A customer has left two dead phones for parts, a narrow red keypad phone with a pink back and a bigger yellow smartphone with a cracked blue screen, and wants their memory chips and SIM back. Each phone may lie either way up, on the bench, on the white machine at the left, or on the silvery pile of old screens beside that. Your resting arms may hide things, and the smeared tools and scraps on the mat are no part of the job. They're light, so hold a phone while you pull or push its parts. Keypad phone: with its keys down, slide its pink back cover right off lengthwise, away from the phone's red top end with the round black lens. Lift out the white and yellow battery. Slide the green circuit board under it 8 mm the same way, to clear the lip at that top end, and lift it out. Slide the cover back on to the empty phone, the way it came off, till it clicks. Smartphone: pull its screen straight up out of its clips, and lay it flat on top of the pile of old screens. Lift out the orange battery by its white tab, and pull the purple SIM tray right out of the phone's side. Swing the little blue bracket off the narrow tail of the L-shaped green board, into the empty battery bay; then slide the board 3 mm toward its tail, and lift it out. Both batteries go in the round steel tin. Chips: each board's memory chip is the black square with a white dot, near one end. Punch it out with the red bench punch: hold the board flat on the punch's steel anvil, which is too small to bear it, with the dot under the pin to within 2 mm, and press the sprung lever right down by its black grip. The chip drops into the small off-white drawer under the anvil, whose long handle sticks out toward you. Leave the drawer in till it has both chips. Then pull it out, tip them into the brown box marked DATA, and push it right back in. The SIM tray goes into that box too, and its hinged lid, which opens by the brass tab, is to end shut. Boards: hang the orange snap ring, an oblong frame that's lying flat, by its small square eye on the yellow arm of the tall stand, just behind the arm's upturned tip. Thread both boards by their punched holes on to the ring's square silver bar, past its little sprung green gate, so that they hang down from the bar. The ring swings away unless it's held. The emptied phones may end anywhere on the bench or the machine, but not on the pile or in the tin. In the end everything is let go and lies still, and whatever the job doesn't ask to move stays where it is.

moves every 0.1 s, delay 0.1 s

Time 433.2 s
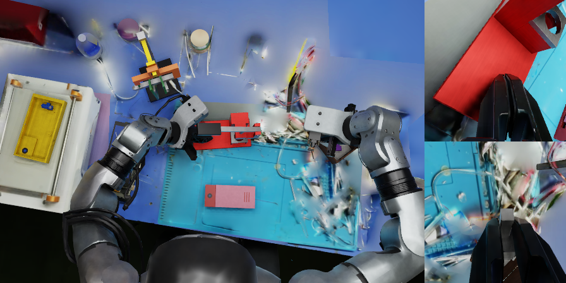C583 R554696280469595508525500597010e573641231 L498715280572570503549452427000e445666243

R501498502
R500498501
hold
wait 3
R503498502503505506491
R505497503505509512491
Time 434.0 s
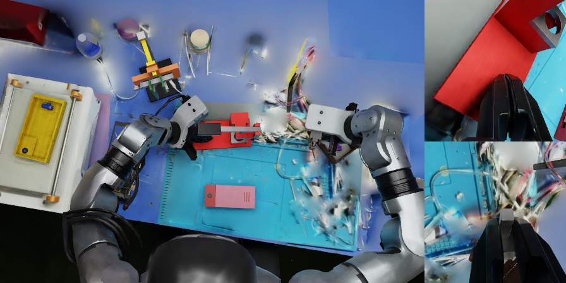C583 R555695280468594510527499596010e573641230 L498715280572570503549452427000e445666243

R506495504507512516491
R506494507508513517491
R506493507508513518491
R506493507508513518491
R507492507508513518491
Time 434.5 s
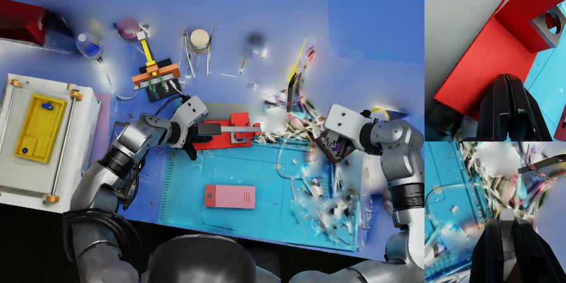C583 R558694281450582526545499589010e575643224 L498715280572570503549452427000e445666243

R507492507509513517491
R507493505511513516491
R507495502512513516491
R506495502513513516491
R507494503514513516491
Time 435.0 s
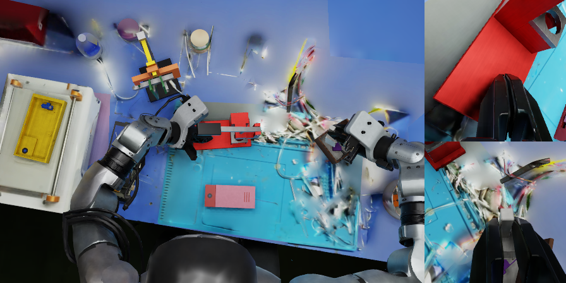C583 R562693282441565548562499578010e576646217 L498715280572570503549452427000e445666243

R507495502514513515491
R509495501514514514491
R509495501513514514491
R509496500514514514491
R509497498514513513491
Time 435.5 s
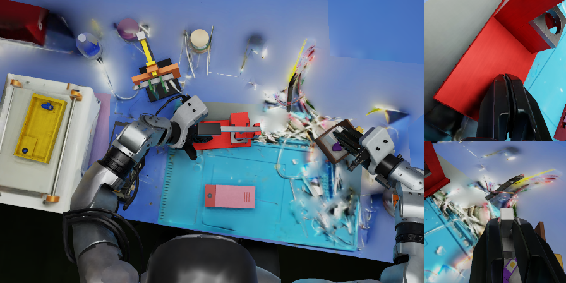C583 R565692282441540570577500564010e575653210 L498715280572570503549452427000e445666243

R509498495514513511491
R507498496510509507491
R506499495510508506491e491516489
R506500495510509506491
R506503493509509506491
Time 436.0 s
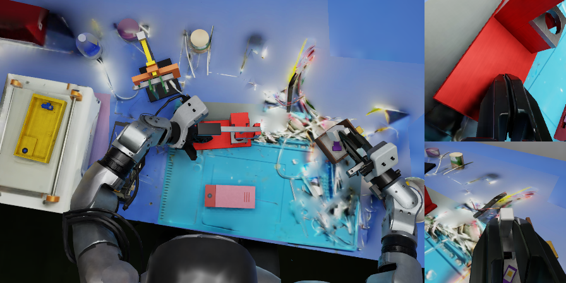C583 R567691281450519585586500551010e572660206 L498715280572570503549452427000e445666243

R505502493508507504491
R504503493508507504491
R503504492507507504491
R503504492506506504491
R503504492506506504491
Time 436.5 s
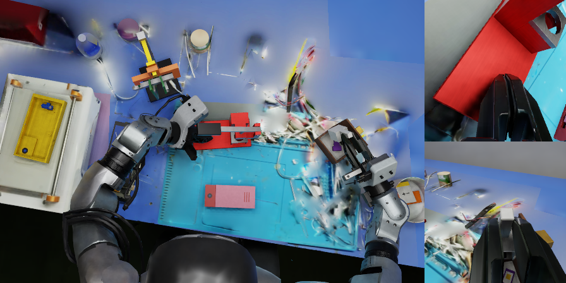C583 R569691280459505591591500541010e567666204 L498715280572570503549452427000e445666243

R502504492507506504491
R501503492508506503491
R500503492508506503491
R500503493504503502491
R500503494504503502491
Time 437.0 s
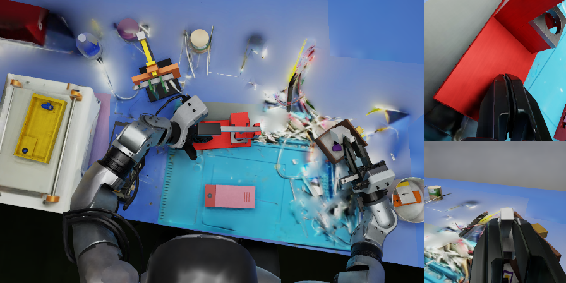C583 R570691278468492594595500532010e563670205 L498715280572570503549452427000e445666243

R499503493505504502491
R499504492507506503491
R499505492507506503491
R500504494505503502491
R499505494
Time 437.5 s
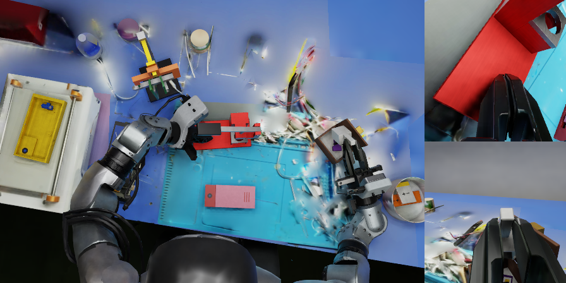C583 R570691277475482595597501526010e559673207 L498715280572570503549452427000e445666243

R498505495
R496505496
R495505497
R495505497
R495504497
R495505497
